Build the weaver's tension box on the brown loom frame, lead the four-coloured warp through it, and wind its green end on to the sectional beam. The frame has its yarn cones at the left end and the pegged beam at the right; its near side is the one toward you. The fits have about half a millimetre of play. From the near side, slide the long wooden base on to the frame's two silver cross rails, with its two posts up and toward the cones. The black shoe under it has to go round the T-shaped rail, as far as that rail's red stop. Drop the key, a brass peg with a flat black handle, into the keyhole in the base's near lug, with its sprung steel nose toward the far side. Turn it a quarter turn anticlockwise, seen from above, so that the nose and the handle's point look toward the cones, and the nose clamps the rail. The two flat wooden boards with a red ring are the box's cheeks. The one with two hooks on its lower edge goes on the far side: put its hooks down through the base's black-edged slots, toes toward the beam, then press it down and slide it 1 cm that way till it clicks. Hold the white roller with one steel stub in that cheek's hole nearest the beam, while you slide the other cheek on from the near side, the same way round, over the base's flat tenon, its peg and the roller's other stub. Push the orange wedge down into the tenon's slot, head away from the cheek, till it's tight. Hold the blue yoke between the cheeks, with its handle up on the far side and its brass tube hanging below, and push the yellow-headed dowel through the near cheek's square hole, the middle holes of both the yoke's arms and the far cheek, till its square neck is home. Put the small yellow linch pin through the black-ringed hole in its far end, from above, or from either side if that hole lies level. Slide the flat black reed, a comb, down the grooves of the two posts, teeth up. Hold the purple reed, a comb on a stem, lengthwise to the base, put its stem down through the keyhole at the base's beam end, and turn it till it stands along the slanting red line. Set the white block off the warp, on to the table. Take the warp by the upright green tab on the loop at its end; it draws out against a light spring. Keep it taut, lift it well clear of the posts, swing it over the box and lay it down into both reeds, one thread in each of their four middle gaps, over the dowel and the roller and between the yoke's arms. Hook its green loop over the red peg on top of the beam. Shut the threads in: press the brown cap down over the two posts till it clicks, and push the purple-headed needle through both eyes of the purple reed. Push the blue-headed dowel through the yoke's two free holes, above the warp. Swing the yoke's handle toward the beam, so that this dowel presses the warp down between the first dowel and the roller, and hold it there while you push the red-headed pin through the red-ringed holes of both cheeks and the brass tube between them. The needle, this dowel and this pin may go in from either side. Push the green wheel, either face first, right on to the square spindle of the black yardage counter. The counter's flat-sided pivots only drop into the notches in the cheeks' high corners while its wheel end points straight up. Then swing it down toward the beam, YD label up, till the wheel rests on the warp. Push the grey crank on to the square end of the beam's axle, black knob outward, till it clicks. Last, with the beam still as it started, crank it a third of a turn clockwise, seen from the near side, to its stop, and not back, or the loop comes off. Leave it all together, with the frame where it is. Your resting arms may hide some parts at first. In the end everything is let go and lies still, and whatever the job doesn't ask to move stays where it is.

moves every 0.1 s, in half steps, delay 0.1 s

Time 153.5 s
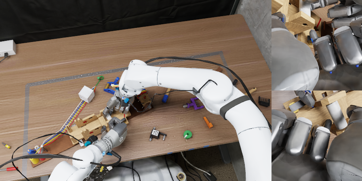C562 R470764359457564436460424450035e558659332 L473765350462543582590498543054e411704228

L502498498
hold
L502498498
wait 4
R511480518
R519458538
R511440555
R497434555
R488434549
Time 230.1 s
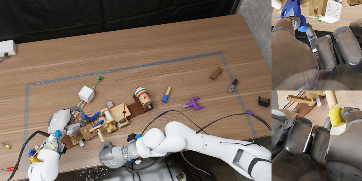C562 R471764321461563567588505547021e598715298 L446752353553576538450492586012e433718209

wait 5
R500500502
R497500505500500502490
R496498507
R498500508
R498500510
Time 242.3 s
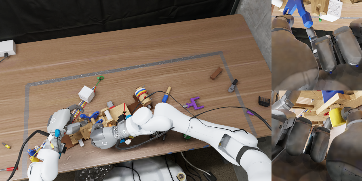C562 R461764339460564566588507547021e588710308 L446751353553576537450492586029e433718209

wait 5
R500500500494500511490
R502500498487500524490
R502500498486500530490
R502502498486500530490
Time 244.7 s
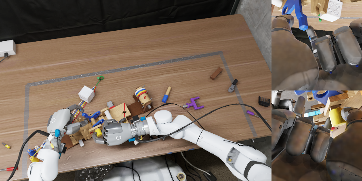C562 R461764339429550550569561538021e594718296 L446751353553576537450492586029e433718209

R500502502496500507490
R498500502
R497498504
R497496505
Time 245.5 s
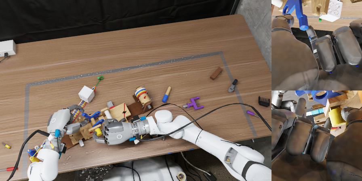C562 R461764340427549548567564537021e593718296 L446751353553576537450492586029e433718209

R497496504e504494509
R499498504
R499498504
R497498504
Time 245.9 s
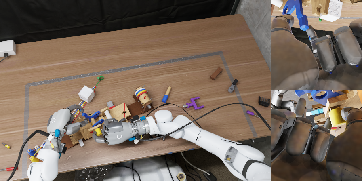C562 R461764340427549548567564537021e593718297 L446751353553576537450492586029e433718209

R497498504
R499498504
R499496506
R499494506
R499492506502502500490
R496492507
R498492508
R498492508
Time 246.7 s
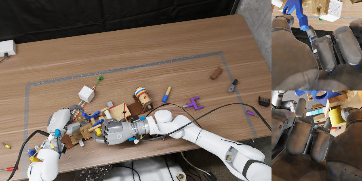C562 R461764340428549549568563537021e593718297 L446751353553576537450492586029e433718209

R498492508
R498492508
R498492508
R498492508
R498492508
R498492508
R498492508501502504490
R498492508500502508490
R498492508498500508490
R498492510498500508490
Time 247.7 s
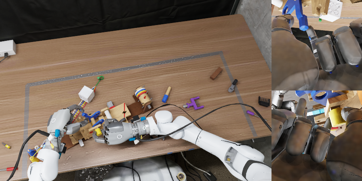C562 R461764340426547548566566537021e593718296 L446751353553576537450492586029e433718209

R498492510
R498492510
R498492508
R498492508
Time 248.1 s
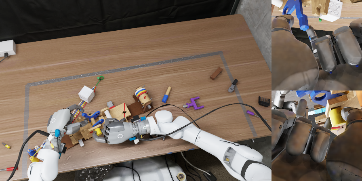C562 R461764340425546548565567536021e592718296 L446751353553576537450492586029e433718209

R499492506
R499494506
R499494504
R499494504
R500496502
R498500502
R498502500500500500490
R498504500
hold
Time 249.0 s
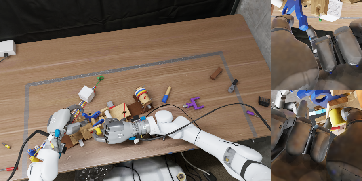C562 R460764341425546548565567536021e592718296 L446751353553576537450492586029e433718209

hold
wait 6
R500502498500500498514
R500500500500500500511
R500500498500500500520
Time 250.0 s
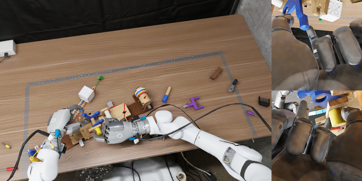C562 R460763341425545549564567536026e592718296 L446751353553576537450492586029e433718209

R504506493498498498513
R508508491498498498506
R510510490
R506510489
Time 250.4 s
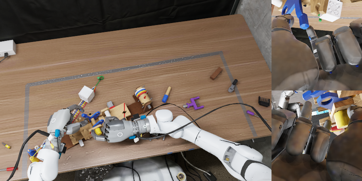C562 R461762342425545549564568537037e592718297 L446751353553576537450492586029e433718209

R502510488e507494506
R503512486e507494506
R503514486
R501514486
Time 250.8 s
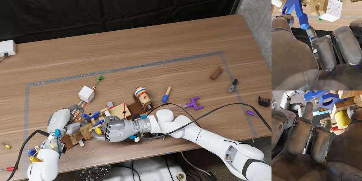C562 R461762342425545549564568536037e593717297 L446751353553576537450492586029e433718209

R500510488
R500508490
R501504494
hold
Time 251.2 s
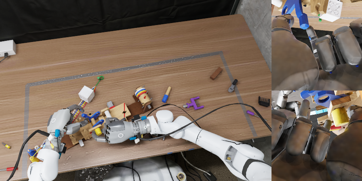C562 R461763340425546548564567537037e593717297 L446751353553576537450492586029e433718209

hold
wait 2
R522486490498502500500 L498472500500502502500
R547472479498504502500 L498446500
R538480483 L495454503
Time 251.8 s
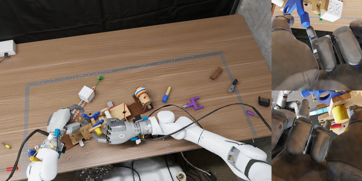C562 R465760339426546548565568535037e598717296 L446747353553577536451493587029e431717209

R540478496491512502500 L492472498503508513500
R551466508483520505500 L485478493502514523500
R553468509485518505500 L482476496502512523500
R555470509485520505500 L473480492502512523500
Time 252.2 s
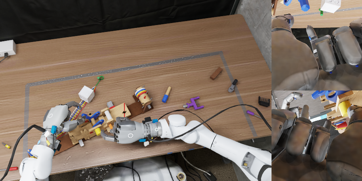C562 R474755339430549552566572522037e609715290 L444742352546582534458486590029e427714209

R559466512482522507500 L466484487501514525500
R555470509487518505500 L462486488501512525500
R555472511487520505521 L454494485501512525500
R558468514482522507521 L447500479501514525500
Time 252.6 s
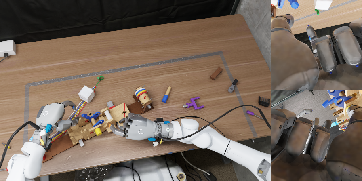C562 R485748342435552556564577503048e619712283 L438739349535588531471479593029e420709209

R553472511485518505509 L447502481502512523500
R554472513485518505500 L441504478502512523500
R560468516482522507500 L434506474501512525500
R554474515485520505500 L435508477502510523500
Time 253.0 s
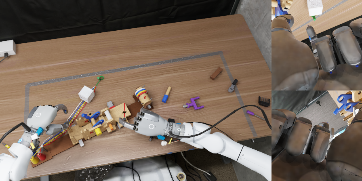C562 R496742345441556558559579484057e627707277 L427740345523593529484475595029e414702209

R551476512485518503500 L435510477502510521500
R554474517485518505500 L432514474500512522500
R555472519485518505500 L428516473500512522500
R555476519485518505500 L430516474502512523500
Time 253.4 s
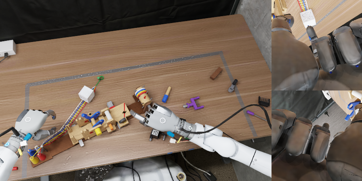C562 R508736350447562558552578465057e635699272 L413743339509596528498472596029e410696210

R555476519485518505500 L430518474502510523500
R555478519483518505500 L430518474500510520500
R536486511489510502500 L452510484500508512500
R536486513491510502500 L452512486502508513500
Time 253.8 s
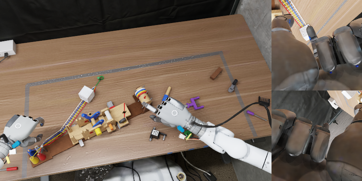C562 R516732353451566557546575453057e640691270 L403746334500596528508472596029e407693211

R547482522485514505500 L442516482502510519500
R556476526485516505500 L433522476502510521500
R536482515493508503500e509488473 L458508487502506513500
R538486516491508502500e507498465 L458512487502508513500
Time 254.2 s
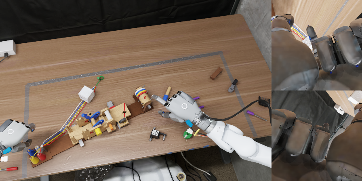C562 R524729357453569555539572442057e643684269 L393750331490595529517473595029e405690213

R558486528480514508500 L446520483502512519500
R568482536480516506500 L437526479500512522500
R566486536482512507500e507496465 L443526480500512520500
R566492536480508508500e500520459 L446528485502512521500
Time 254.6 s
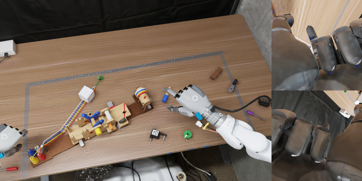C562 R535727362453575548530564429057e645681264 L381755327478592532530475592029e403686215

R573490543480510510500 L448532483500512522500
R549488532491506504500 L472520488500508512500
R545498528489500506500e497512495 L469524490501510516500
R552508527480496508500e495516505 L455536489501514525500
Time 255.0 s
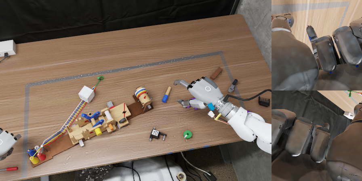C562 R545727367450578538525555420057e645683260 L373759325468588535541479589029e401683217

R548502534487500505500 L466532487498510518500
R526492524 L475532493498512518500
R507494507 L476530499502514523500
R502496502e493520493 L480530500502512521500
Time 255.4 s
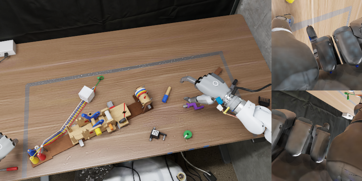C562 R551727371448579533523551417057e644685261 L366766323458582539551487585029e401682219

Re494522491 L489526502500508510500
R501494504 L493522503
R501494504 L493516507500502502500e504518511
L494514507501500504500e505518507
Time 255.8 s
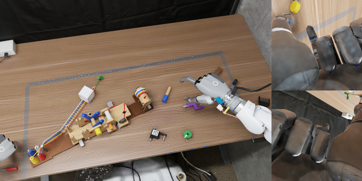C562 R551727371448579533523551417057e644687260 L363770323455580540556490583029e401684221

L500512508
L499514506502502502500
L497516504
Re495512495 L497512504
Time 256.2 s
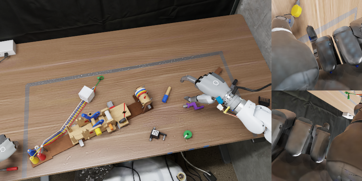C562 R551726371448578534523551417057e643687260 L362773325453578541556491582029e401686222

Re497512495 L500506502
hold
hold
hold
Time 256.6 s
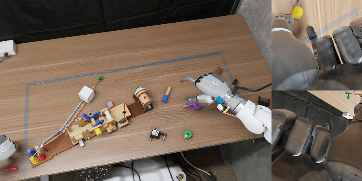C562 R551726371448578534523551417057e643688259 L362773325453578541556490582029e402687224

hold
L495514505500504500494
L488524510500506500494
L487524512500506500500
L492512511
L494510509
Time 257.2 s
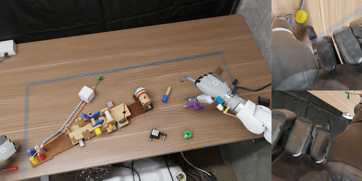C562 R551727371448578534523551417057e643688259 L360777326455578543559491580026e402689229

L494512507
L497514505
L497512505
L499508506
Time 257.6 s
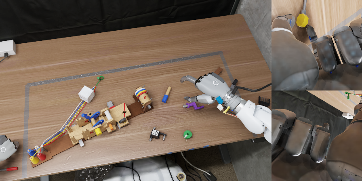C562 R551727371448578534523551417057e643688259 L359780327455578543560491580026e402690232

L499506504500500500492e496492511
L497506504500500500492e496492511
L493510496
L496506499
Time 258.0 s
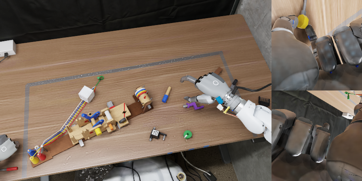C562 R551727371448578534523551417057e643688259 L359781327455578543559491580017e402690233

L500502502500500500484
L500502500500500500484
hold
hold
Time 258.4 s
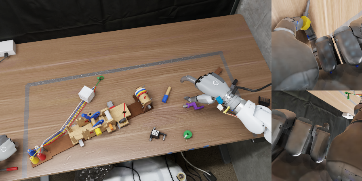C562 R551727371448578534523551417057e643688260 L359781328455578543559491580004e402689233

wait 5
R472506498496494497500 L500470500
R442512494495488497500 L500442500
R424514491495484495521 L500440502500496492499
R422514492493484494521 L506456501497492483499
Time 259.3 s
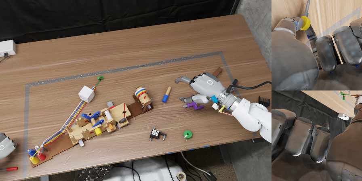C562 R543729370448581528530548417067e642689265 L359773328457580542558489581004e400686232

R424510495493484494510e476530548 L510466502496490479499
R424508495495484495500e470538547 L514460511498488481499
R420506494495484497500 L521458517498488481499
R422508494495482497500 L528460514496490481499
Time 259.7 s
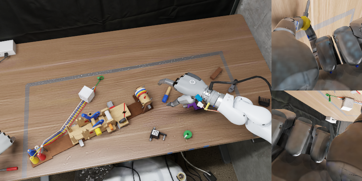C562 R528732369450585518541542419077e637694274 L364768329467587537549483585004e400684232

R447502497496488497500 L516474509498492487499
R447502499496490497500 L523470515500492488499
R435510497495488497500 L538470514497490483499
R422512492495484497500 L550466516496490479499
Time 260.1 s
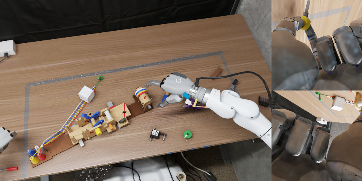C562 R517734368451587510549537421077e631699282 L370762331474591533541479589004e399683231

R448504496496488497500 L533476511499494485499
R447502497496488497500 L536476513498494487499
R438510496495486495500 L550474516495490483499
R422512492493484494500 L561466521498490479499
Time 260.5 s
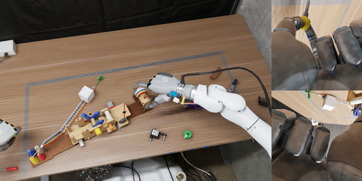C562 R505736367453588503557533425077e623703290 L379757334484594529532477592004e400685230

R448506496496490497500 L538476514500494488499
R447504497496490497500 L540480514498494487499
R438512496495486495500 L554476517497492483499
R422512490493484494500 L565470521498492481499
